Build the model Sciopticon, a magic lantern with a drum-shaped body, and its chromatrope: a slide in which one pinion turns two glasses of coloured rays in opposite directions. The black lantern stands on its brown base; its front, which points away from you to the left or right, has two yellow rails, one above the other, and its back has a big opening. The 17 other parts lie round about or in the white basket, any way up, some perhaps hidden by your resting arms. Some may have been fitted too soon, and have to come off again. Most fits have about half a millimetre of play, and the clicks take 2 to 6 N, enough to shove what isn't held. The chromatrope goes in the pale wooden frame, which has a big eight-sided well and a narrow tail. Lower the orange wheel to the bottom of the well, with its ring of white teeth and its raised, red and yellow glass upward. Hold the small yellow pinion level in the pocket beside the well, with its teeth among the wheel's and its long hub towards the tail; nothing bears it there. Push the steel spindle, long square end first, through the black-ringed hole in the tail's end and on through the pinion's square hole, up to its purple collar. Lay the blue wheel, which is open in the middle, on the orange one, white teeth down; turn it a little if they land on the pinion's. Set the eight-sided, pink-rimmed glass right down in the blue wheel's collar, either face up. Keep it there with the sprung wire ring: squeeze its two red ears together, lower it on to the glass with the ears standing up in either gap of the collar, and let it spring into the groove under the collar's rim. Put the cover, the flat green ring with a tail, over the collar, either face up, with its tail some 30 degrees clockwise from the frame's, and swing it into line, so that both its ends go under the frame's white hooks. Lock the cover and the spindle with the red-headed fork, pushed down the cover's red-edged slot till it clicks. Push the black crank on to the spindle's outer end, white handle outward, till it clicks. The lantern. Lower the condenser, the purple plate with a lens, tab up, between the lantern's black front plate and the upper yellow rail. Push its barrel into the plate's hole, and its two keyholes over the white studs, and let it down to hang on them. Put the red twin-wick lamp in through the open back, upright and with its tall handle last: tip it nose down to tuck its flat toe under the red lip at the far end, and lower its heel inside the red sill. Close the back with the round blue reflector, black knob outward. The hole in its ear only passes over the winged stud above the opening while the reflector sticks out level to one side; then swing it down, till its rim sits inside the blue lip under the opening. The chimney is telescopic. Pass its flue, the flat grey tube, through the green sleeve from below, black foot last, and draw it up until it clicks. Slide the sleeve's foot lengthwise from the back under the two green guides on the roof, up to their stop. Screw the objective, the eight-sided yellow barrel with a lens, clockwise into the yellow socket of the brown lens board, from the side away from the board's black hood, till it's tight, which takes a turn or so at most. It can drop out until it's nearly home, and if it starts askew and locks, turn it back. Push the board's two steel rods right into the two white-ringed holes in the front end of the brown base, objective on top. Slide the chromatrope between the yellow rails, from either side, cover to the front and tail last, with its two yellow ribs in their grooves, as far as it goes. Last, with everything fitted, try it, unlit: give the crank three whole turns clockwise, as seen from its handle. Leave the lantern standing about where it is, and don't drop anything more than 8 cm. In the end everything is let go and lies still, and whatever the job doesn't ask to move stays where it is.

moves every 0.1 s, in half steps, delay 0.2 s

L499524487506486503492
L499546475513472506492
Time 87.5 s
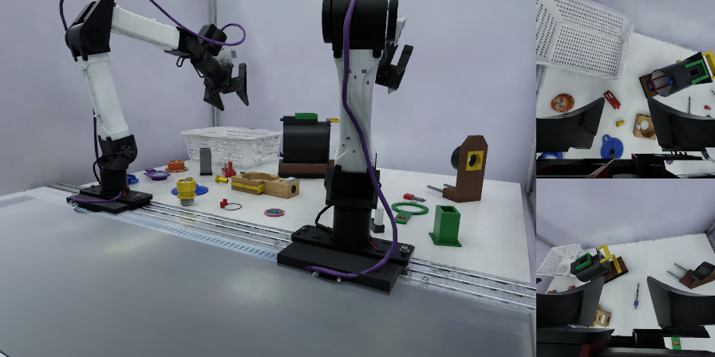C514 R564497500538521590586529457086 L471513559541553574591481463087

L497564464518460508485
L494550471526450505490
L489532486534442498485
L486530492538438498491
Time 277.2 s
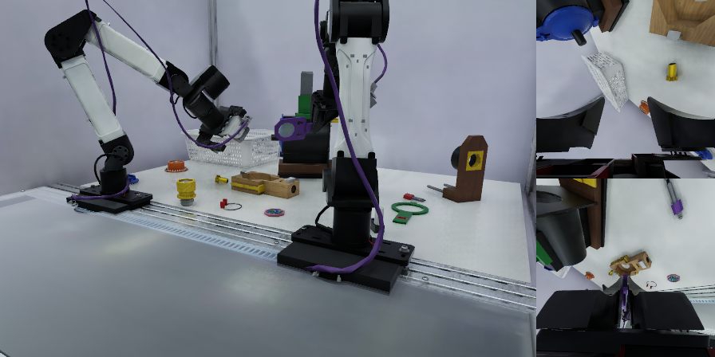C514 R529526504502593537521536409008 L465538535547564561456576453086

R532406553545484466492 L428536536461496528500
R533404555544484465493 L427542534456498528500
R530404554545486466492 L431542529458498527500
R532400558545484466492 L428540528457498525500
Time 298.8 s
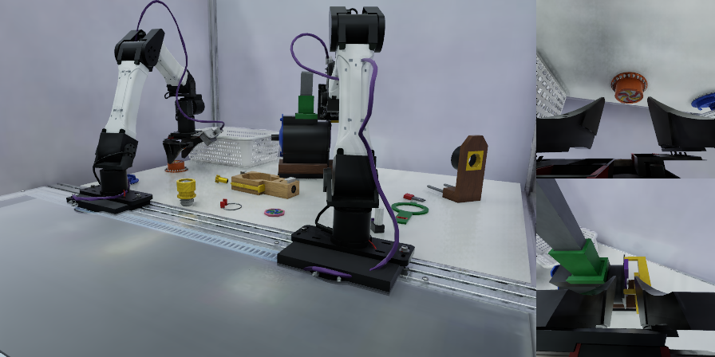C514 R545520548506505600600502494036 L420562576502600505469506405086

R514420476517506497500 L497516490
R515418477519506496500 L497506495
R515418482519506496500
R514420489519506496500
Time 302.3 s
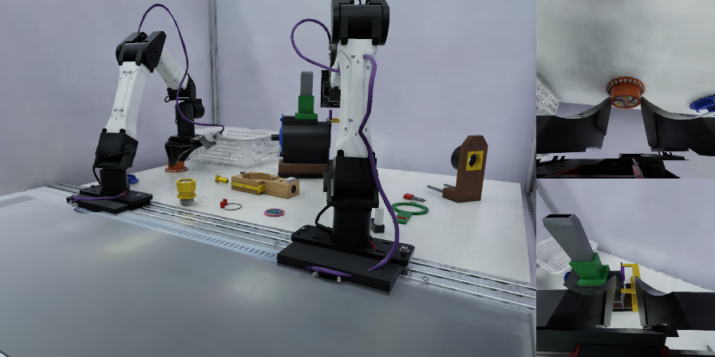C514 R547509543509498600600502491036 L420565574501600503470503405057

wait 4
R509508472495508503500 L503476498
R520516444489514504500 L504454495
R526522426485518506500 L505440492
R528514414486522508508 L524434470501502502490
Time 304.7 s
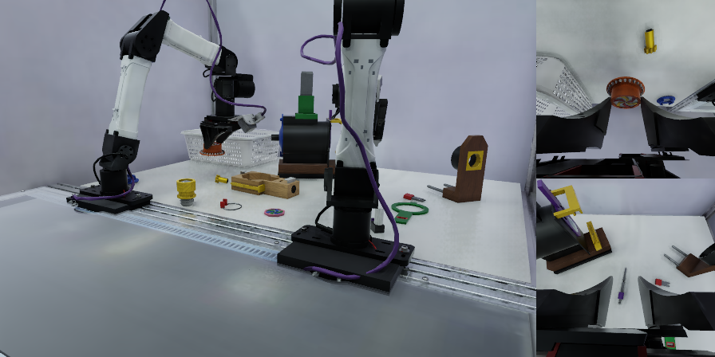C514 R562534498544534583588504452050 L457545544497600508452505412057

R527558424489524509500 L552470434511504507490
R520542444492518507500 L550482435510504508490
R514522464498512504500 L550492435509504511490
R508506482501508502500 L549496438509504511490
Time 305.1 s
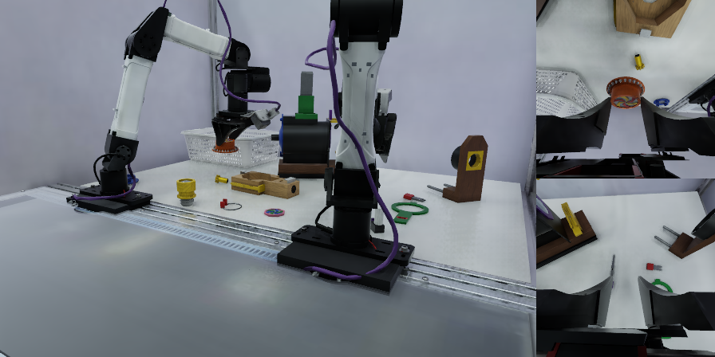C514 R566543488550541576583503444050 L468541533499599511448509415057

R505502485503506501500 L549498438509504511490
R504502486503506501500 L550498440511504510490
R504502486503506501500 L549498441511504510490
R503500489503506501500 L545504446511504510490
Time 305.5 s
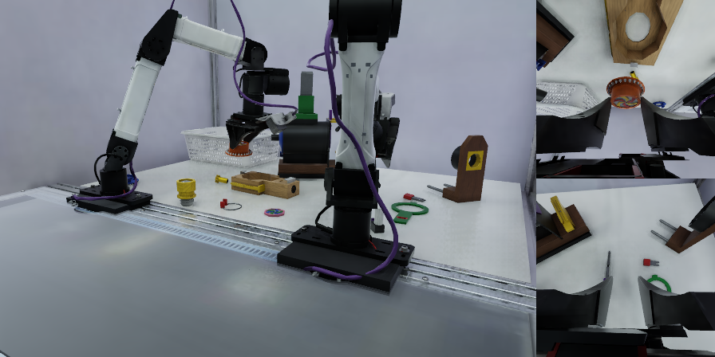C514 R567544486551543574582502442050 L479542523497599513443509418057

R503496494 L535508454510504508490
R503496498 L525510464510504508490
L517506474510502508490
L509500483510502506490
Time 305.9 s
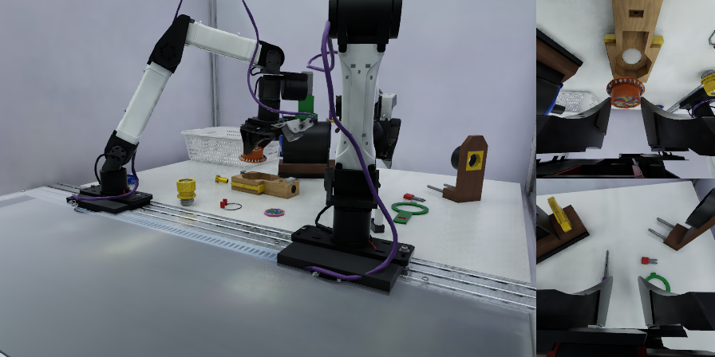C514 R567544484553542573580503440050 L489544514495599515440509420057

L499502491509500504490
L492506498509500504490
L491510501508500505490
L491516501508502505490
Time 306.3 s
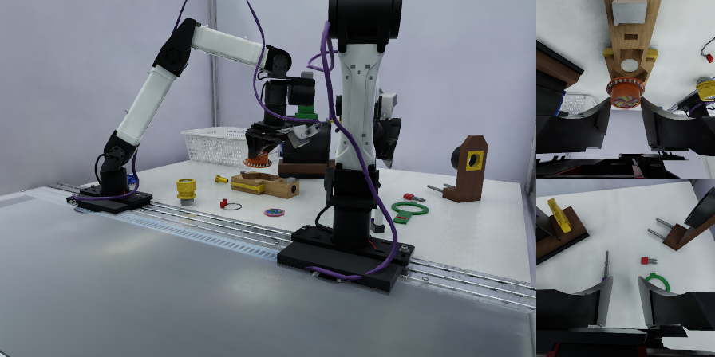C514 R567544484553542573580503440050 L492547510494599516440509421057

L489522502508502505490
L488526500508502505490
L488526500506502506490
L488520500506502506490
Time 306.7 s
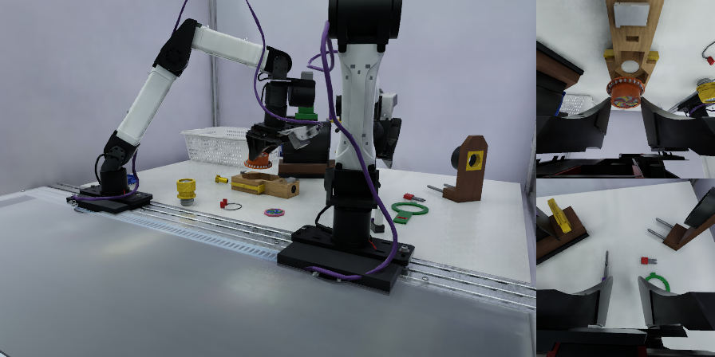C514 R567544484554542573580503440050 L492548511494599516440510421057

L488514500506502506490
L486510499506502506490
L486508499506502506490
L486508499506502506490
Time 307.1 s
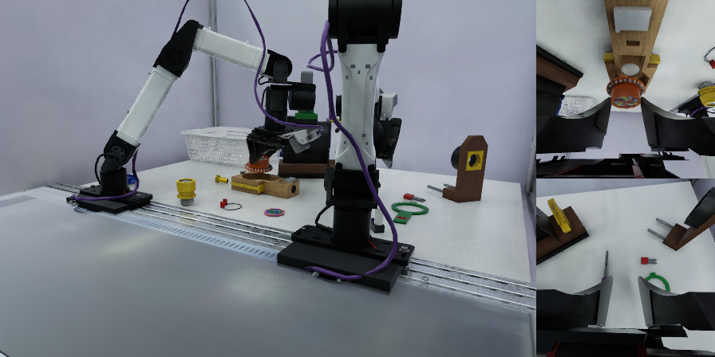C514 R567544484554542573580503440050 L493550511495599516440510420057

L484506500506502506490
L486504499506502506490
L493498500505502504490
L498494501
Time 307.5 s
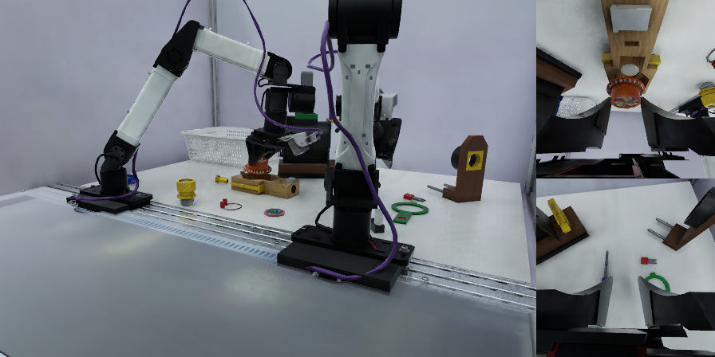C514 R567544484554542573580503440050 L492551511494598517440510421057

L498494501
L498494501
L498496501
L500496500
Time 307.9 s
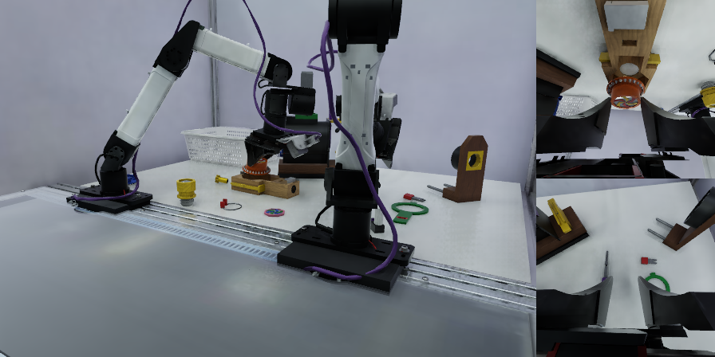C514 R567544484554542573580503440050 L491551511492598519439510422057

L499496498
L499496498
L499496498
L499496498
L500496500
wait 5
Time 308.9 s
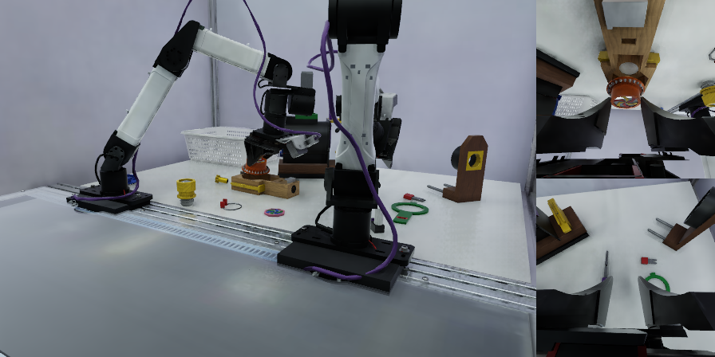C514 R567544484554542573580503440050 L491551511491598519439510421057

L503498501
hold
L503502498
L505508497500500500490
L504512495501500502490
L505516492
L507522491503502505490
L505524492
L508526490
L508526490
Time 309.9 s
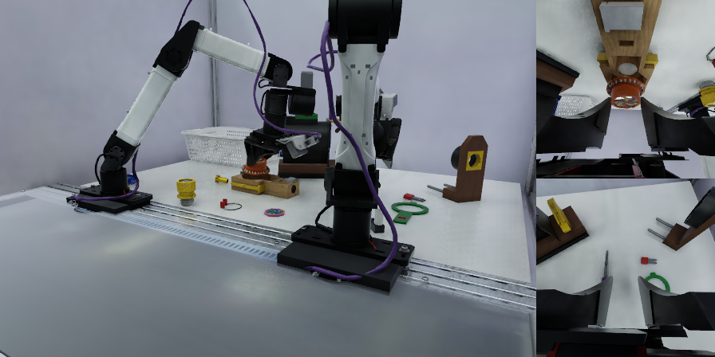C514 R567544484554542573580503440050 L491552510491598519439510422057

L509522492
L509524495
L509528499
L507528500
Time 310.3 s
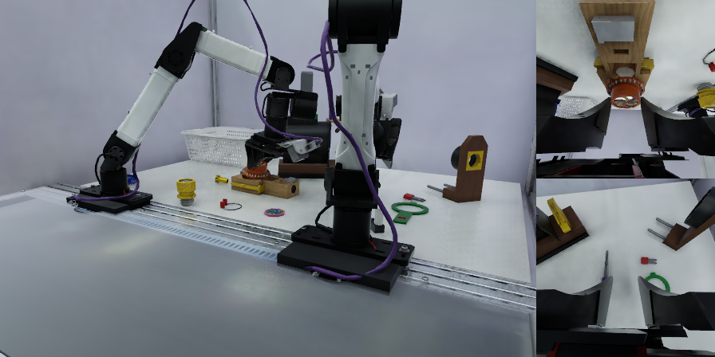C514 R567544484554542573580503440050 L491553508490598519438509422057

L506532503497498499490
L504536507492500495490
L501536506492500495490
L500538507487500494490
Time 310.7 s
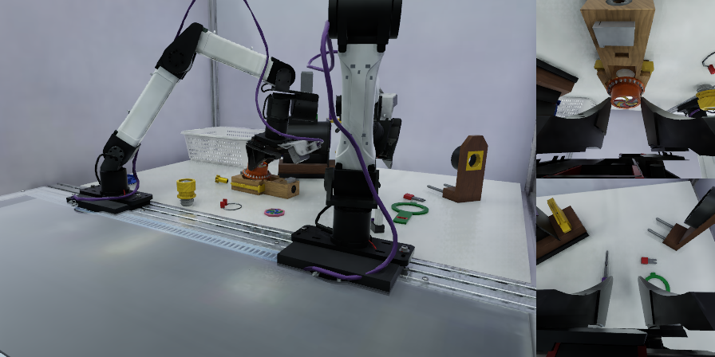C514 R567544484554542573580503440050 L492554508490598520438509422057

L497542511479500489490
L497542511478500490490
L499544510478500490490
L500548507482502492490
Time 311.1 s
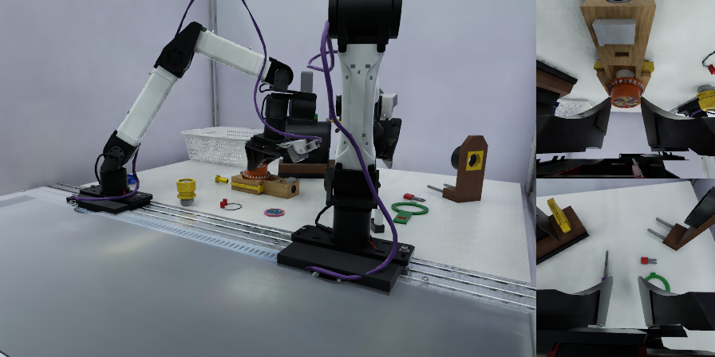C514 R567544484554542573580503440050 L491555508492599515439508421057

L500548507486502492490
L500552507490502494490
L500556507491502496490
L501560509492502498490
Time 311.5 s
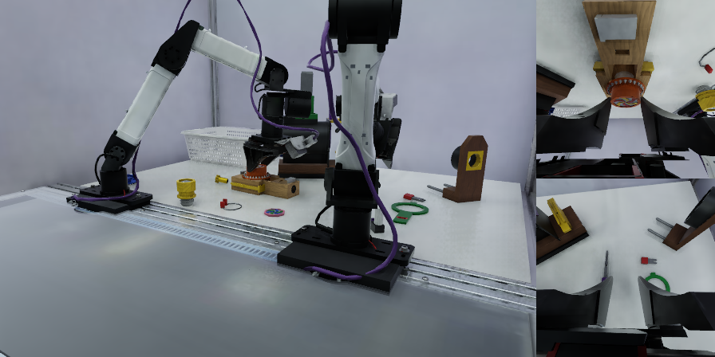C514 R567544484553542573580503440050 L491555509496600508439504421057

L500500500500500500490
hold
hold
L503502501
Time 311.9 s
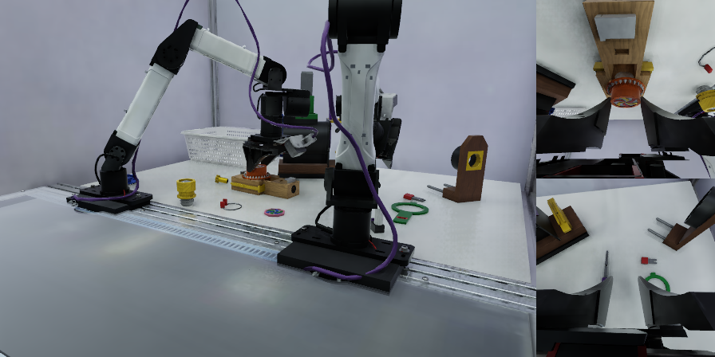C514 R567544484553542573580503440050 L491555509498600507439504421057

L504500502495500503490
L504496502491500505490
L502498503485500506490
L495506503478500511490
L488514503471502510490
L488514503465502507490
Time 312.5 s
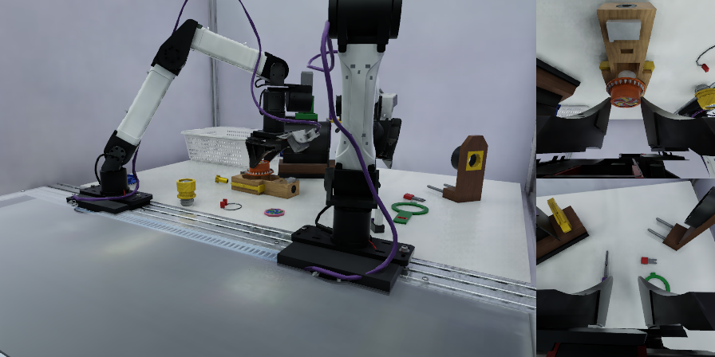C514 R567544484553542573580503440050 L493553509499600507439505421057

L489514497471504506490
L491512493479504503490
L496514489486506504490
L496514489488504503490
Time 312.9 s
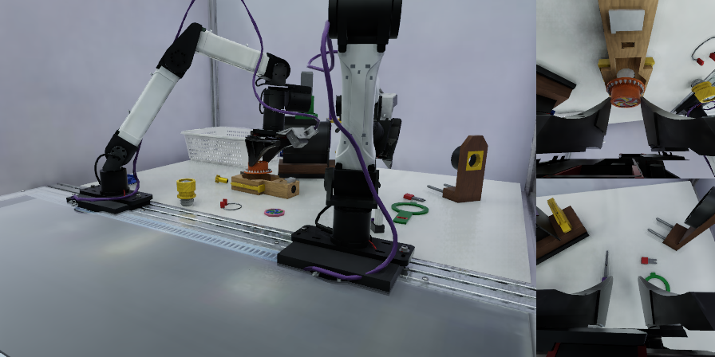C514 R567544484553542573580503440050 L492552511496600496441494420057

L497514490490504503490
L496514493490504503490
L497514495492502502490
L497510499
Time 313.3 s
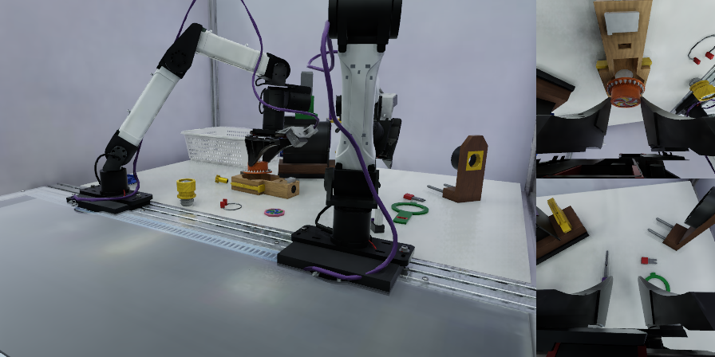C514 R567544484553542573580503440050 L492553510496600493439492421057

L498504501
hold
hold
hold
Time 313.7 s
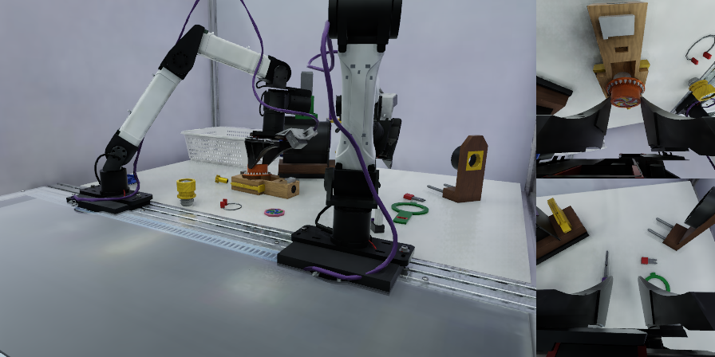C514 R567544484553542573580503440050 L491554509495599490439489422057

hold
L497502502
L494504506501498502490
L493506509
L493506511501496502490
L493508511
L494512510500496504490
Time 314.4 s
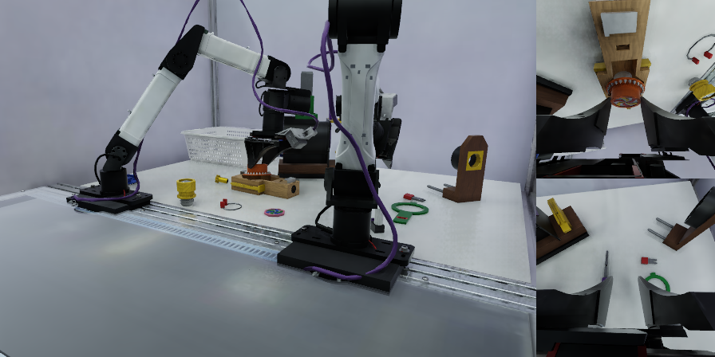C514 R567544484553542573580503440050 L491554510495599489439489421057

L497518506
L498522504500500507490
L499520503
L500516500509502504490
